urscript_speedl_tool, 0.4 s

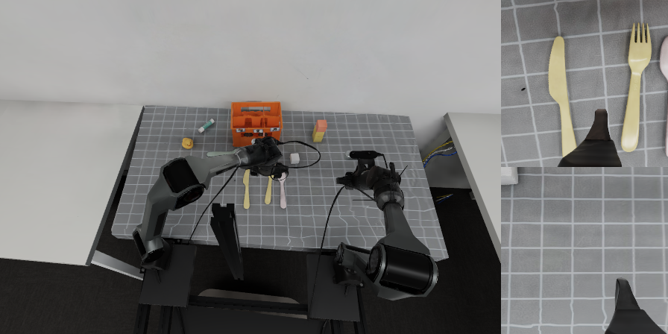R 345 802 395, 2 91 42, 100 -1 -2, 34. L 61 848 444, 5 98 17, 99 -3 -13, 52. Camera 941, 0 87 49, 100 -1 0

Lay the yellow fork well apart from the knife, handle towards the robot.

speedl(in_tool([0.000, -0.001, -0.001, 0.00, 0.00, 0.00]), a=5) # right
rq_move(170) # right
speedl(in_tool([-0.028, 0.031, 0.038, 0.01, 0.00, 0.00]), a=5) # left
rq_move(122) # left
